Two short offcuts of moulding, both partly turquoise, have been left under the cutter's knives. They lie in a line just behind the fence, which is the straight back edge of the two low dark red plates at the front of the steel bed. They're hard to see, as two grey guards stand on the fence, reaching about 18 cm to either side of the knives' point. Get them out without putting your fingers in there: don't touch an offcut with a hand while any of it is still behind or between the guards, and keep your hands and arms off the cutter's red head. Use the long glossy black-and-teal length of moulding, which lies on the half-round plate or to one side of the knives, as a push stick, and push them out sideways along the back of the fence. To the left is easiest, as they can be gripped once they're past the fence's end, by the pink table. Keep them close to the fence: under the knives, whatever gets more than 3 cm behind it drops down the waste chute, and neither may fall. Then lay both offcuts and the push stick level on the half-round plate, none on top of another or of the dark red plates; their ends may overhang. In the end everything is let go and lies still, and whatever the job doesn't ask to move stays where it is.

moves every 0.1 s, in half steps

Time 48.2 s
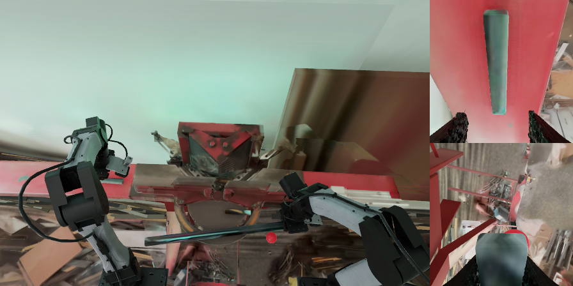C555 R560731319490599493510494401028 L393710362470595502494500400048

R498502504
R500500504
R500500504
R502500504
R502500504
R502500504
R502500504
R500500504
R502500504
R502500504
R502500504502500498533 L494520500
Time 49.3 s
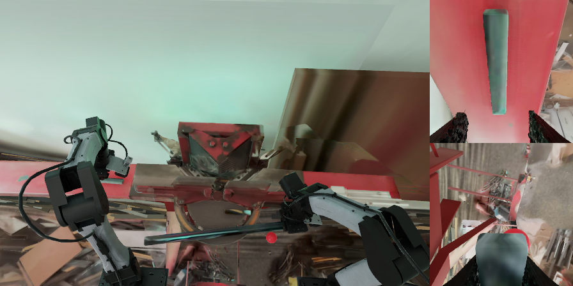C555 R560732319490599493510494401034 L393710363470595502493500400048

R502500504502500498533 L490540501
R502500504502500498520 L490558499
R502496502 L493572492
R504472502 L497574492494500498500
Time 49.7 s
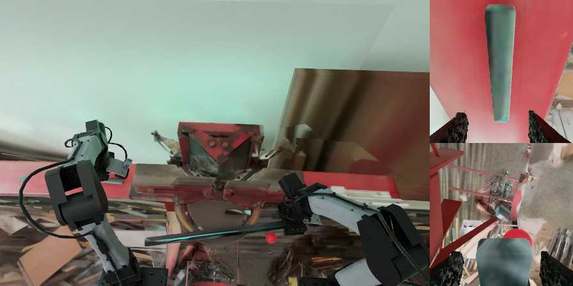C555 R559732320490599494509495401060 L392715363469595504494502400048

R504448500 L500568494
R514420501 L500554496
R522398500 L502548494
R554388492 L501542492
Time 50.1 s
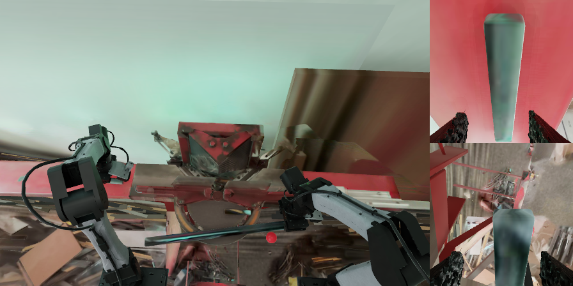C555 R559723322488599496509497400060 L391720364469595504494502400048

R585390482498496496500 L503540488
R590410473494494494500 L503534486494500498500
R578426468494490494500 L503528486494500496500
R552448468494488494500 L503526486494500496500
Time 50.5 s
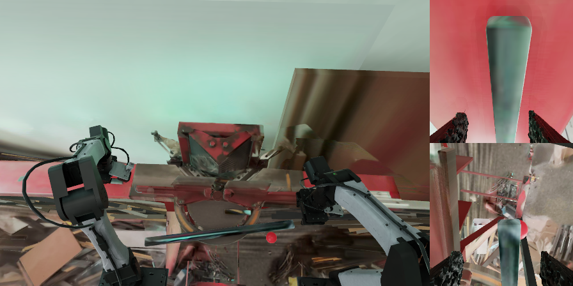C555 R570712323488599497505497400060 L391722364469595505493503400048

R538458473494488496500 L505526484494500496500
R525466480498490496500 L507526485494500496500
R517472485500490498500 L507526485494500496500
R511476487502492498500 L507526483494500496500
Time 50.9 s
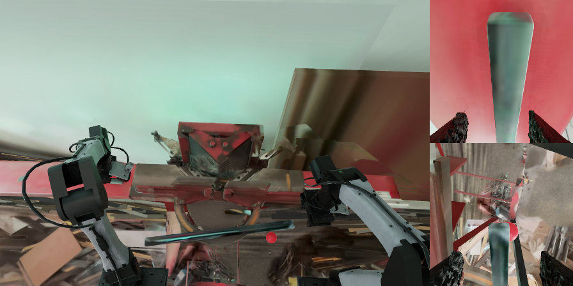C555 R573710320489599493508494401060 L391722365468595505493503400048

R511476489502494498500 L507526483492500497500
R509476491502496498500 L509526483492500497500
R509476491 L509526481492500497500
R509476491 L507524483492500497500
R510476493504496498500 L507524483492500497500
R510476493504496498500 L507524483492500497500
R510476493504496498500 L507524483492500497500
R510476493504496498500 L507524483492500497500
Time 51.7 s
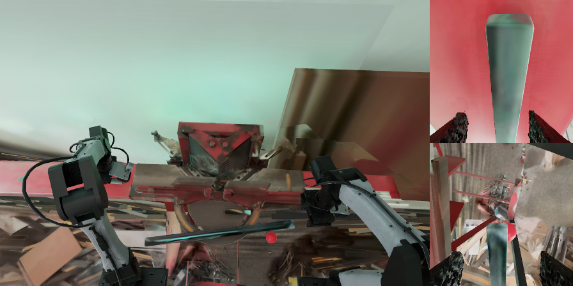C555 R573710320490599493509494401060 L391723364469595504493502400048

R510476493504496498500 L507522483494500496500
R510478493 L507514487
R508486495 L504506494
R506496496
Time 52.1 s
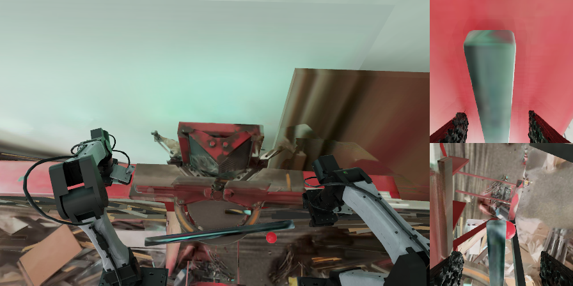C555 R574707319490599495510496401060 L391725363470595502493500400048

R504500498
hold
hold
L502502500500500500460
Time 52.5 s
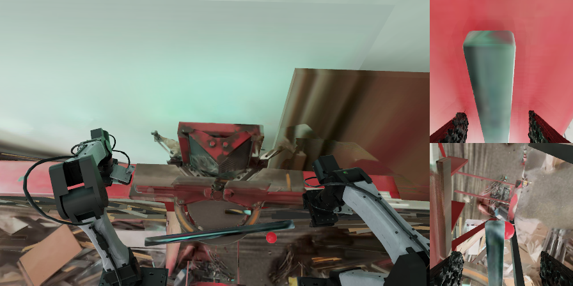C555 R574707319490599494510495401060 L391725362470595502493500400038

L502502500500500500460
L502500500500500500472
L502500500500500500482
L502500500500500500482
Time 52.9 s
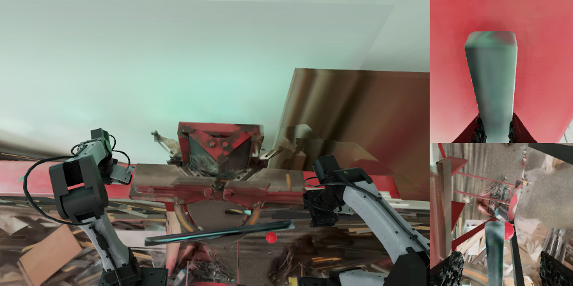C555 R574707319490599494510495401060 L391725362470595502493500400019

L502500500500500500482
L502476500
L502452500
L506420498
L508388497
L537384479
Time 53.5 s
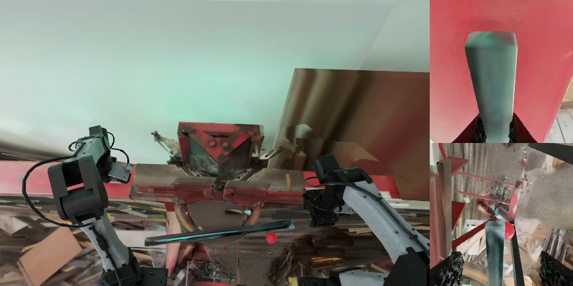C555 R574707319490599494510495401060 L391719362470595500493498400019

L565390453506498502490
L598422420
L619454397
L624476386496494498490
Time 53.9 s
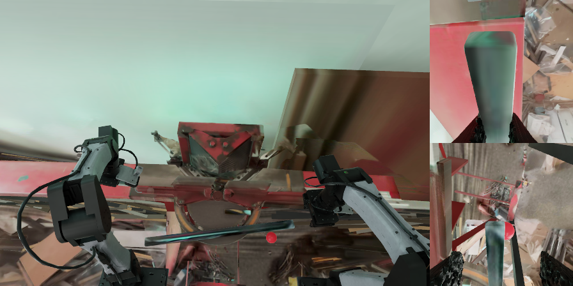C555 R574707319490599494510495401060 L407710351470595503490500400019

L620478391498490500490
L623478405502488502490
L626480414504486502490
L631488428504484502490
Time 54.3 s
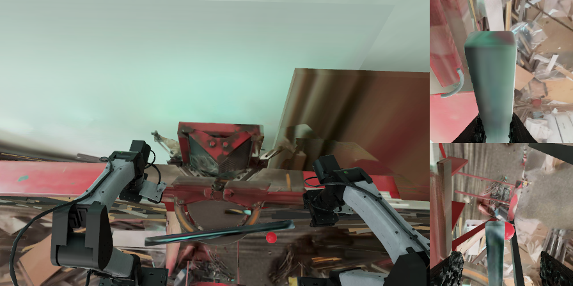C555 R574707319490599494510495401060 L429709338471596503487499401019

L634494436502482502490
L635498450502480502490
L635504458500478502490
L638508468498476502490
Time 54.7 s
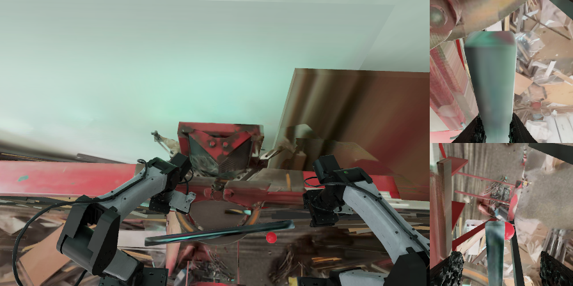C555 R574707319490599494510495401060 L453712332469595504485499401019

L647504479502476498490
L647500483504478496490
L645500479502478496490
L617504479498480496490
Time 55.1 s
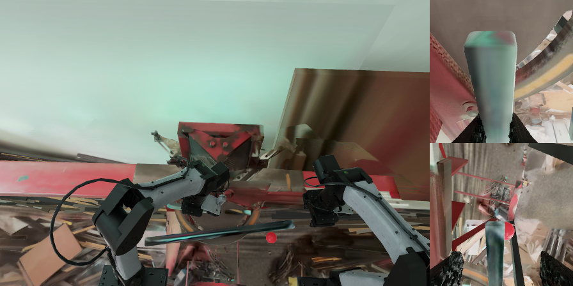C555 R574707319490599494510495401060 L477715331469595506488502401019

L589508477496482498490
L549514478494484498490
L525518482494486500490
L513522485496490498490
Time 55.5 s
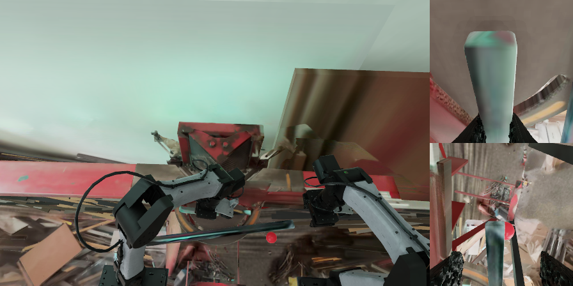C555 R574707319490599494510495401060 L485719329468595504492501400019

L513528489498492498490
L511530491498494496490
L507530489496494496490
L507524489496494496490
